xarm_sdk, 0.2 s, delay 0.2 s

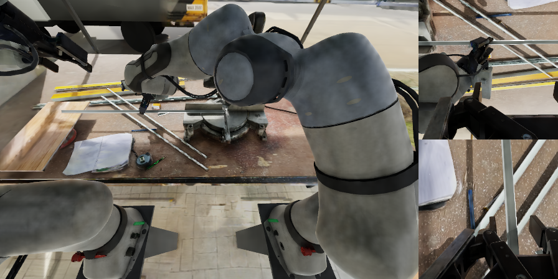R 533 337 104, 1 53 -85, 100 -1 0, 46. L 352 365 410, 50 1 -87, -1 100 1, 88. Camera -40 -2 611, 59 -2 -81, -2 -100 1
right.set_servo_cartesian([533.1, 336.6, 104.0, -180.0, -32.1, 89.4])
right.set_gripper_position(440)
left.set_servo_cartesian([351.9, 365.1, 410.4, 179.5, 29.9, -179.8])
left.set_gripper_position(850)

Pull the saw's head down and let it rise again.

right.set_servo_cartesian([526.2, 322.8, 164.0, -180.1, -31.8, 89.9])
right.set_gripper_position(581)
